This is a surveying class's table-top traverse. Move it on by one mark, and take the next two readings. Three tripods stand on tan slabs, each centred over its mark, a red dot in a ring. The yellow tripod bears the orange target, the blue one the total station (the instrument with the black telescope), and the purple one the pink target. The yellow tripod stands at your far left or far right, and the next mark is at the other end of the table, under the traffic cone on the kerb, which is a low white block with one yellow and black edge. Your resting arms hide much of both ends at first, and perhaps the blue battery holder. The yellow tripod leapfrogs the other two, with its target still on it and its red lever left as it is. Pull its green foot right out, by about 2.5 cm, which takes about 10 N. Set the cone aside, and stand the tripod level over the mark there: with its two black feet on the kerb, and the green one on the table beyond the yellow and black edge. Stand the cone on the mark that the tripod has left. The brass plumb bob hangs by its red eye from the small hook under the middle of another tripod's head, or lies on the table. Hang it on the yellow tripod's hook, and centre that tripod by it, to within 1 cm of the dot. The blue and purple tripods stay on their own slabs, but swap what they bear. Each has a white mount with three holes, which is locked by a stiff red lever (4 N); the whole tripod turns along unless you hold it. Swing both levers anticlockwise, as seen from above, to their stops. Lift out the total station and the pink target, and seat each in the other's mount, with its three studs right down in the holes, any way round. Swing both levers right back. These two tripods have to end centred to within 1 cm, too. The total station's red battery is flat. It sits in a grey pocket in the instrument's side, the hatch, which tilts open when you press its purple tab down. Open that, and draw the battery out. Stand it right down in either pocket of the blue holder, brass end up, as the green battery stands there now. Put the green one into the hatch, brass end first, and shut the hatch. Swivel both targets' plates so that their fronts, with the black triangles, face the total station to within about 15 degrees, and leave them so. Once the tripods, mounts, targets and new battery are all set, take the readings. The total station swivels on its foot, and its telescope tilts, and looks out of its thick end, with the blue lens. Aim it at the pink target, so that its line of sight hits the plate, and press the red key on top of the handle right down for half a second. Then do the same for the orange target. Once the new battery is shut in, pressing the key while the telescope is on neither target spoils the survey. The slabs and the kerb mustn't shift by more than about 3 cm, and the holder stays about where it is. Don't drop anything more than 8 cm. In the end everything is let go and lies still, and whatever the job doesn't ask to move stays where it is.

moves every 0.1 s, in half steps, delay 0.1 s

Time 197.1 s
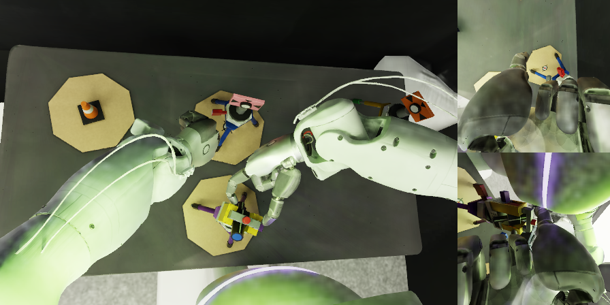C576 R540649247491555417561437451067e629580242 L510671289484582555594495534067e459570219

R489500491500490500500
R489500491500490500500e476492506
R491500491500492500500e478492504
R493500491500492500500
R495500492500492500500
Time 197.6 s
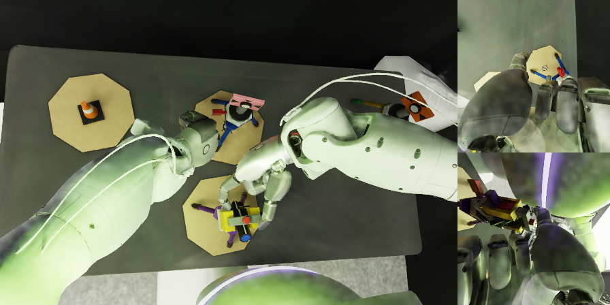C576 R537649245498555417565437457067e623579243 L510671289484582555594495534067e459570219

R495500492500492500500
R495500492500494500500
R497500492500494500500
R496500494
R496500496498496500500
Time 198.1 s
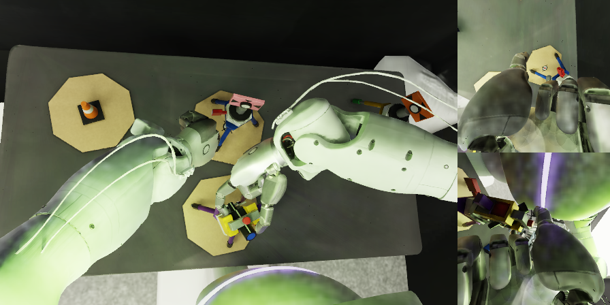C576 R536649243503556417567438460067e621579244 L510671289484582555594495534067e459570219

R498500494
R499500492500496500500
R498500494500494500500
R500500494500494500500
R501500492500494500500
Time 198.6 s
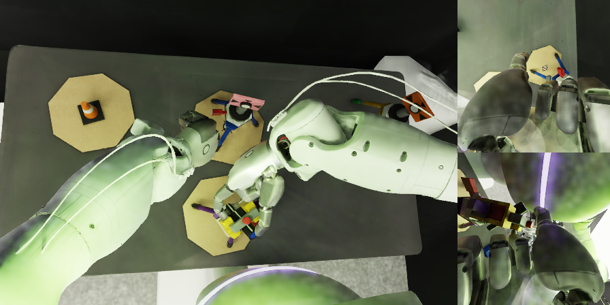C576 R535649241506555417569437464067e620580244 L510671289484582555594495534067e459570219

R499500492
R499500492500494500500
R498500494
R498500496
Re504510502
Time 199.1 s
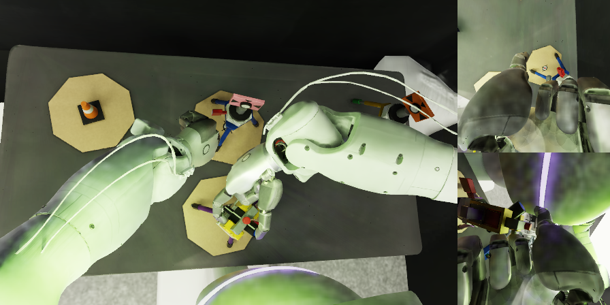C576 R535649240510555417570437466067e619580245 L510671289484582555594495534067e459570219

Re504510502
hold
hold
hold
hold
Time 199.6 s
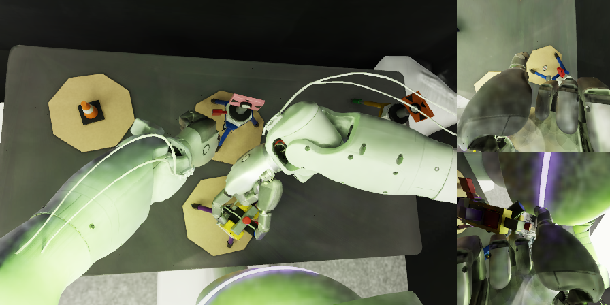C576 R535649240510555417570437466067e619580245 L510671289484582555594495534067e459570219

R498494506500498500500
R493486510
R493482510
R497480512
R507482515510502503500
R515486515518504507500
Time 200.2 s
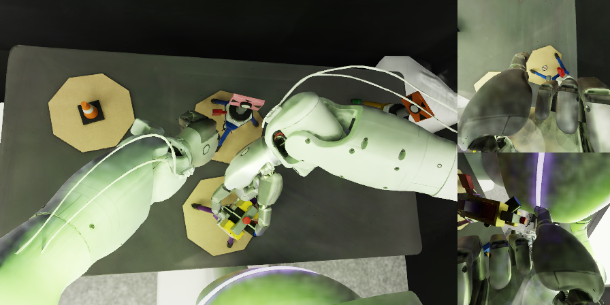C576 R534646242510556418571438466067e619579245 L510671289484582555594495534067e459570219

R511492513512504507500
R513494513512506505500
R519494515516506505500
R513494513510504503500
R513496511508504503500
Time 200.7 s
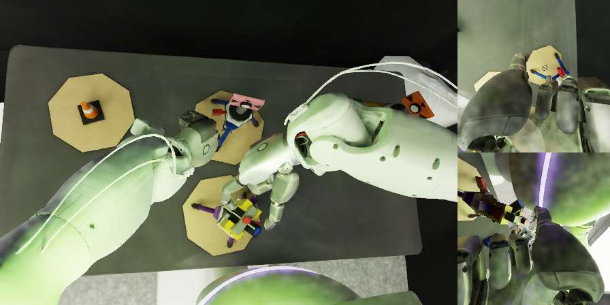C576 R538643246504567426572447456067e627576241 L510671289484582555594495534067e459570219

R521498514512506505500
R515498511510504505500
R515498511510504503500
R521498512512504503500
R515498509508504503500
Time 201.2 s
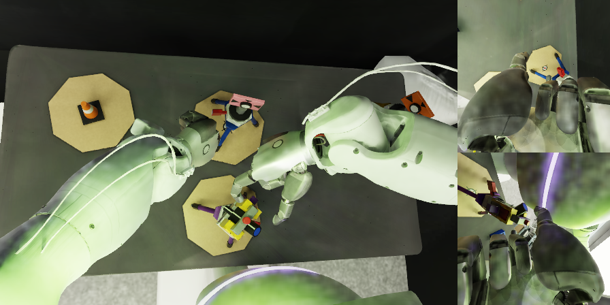C576 R543643249499574432572453448067e633576238 L510671289484582555594495534067e459570219

R515498509508504503500
R523500510514506505500
R518500507510504505500e531510486
R518502503510506505500
R524504502516508505500
